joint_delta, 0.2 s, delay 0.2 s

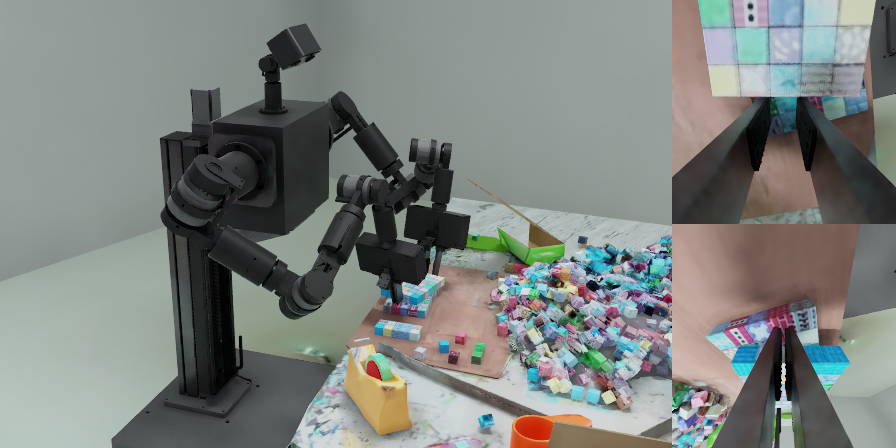R joints 145 -105 28 89 46 -103 7, 387 -19 40, 7 29 -95, -97 25 0, 2. L joints -129 -88 147 -105 -46 110 29, 426 149 43, -5 -21 -98, -97 25 -1, 20. Torso joints 411. Base. Head -3 56. Camera 831 -1688 853, -32 88 -34, 94 34 0

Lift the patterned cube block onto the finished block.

R515519477505525526515515 L514497484497507498514500 B500500500
